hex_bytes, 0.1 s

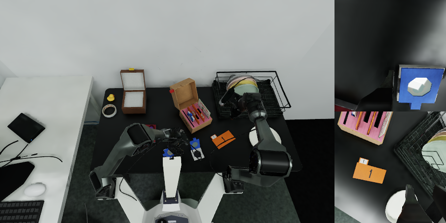R 330 797 490, 6 92 39, 62 -34 71, 29. L 22 1060 365, -2 100 0, 42 0 -91, 77. Camera 1078, -1 86 51, 100 1 0

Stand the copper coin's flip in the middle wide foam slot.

800800800800800800B337FE7FF7F98007F67FE4DE
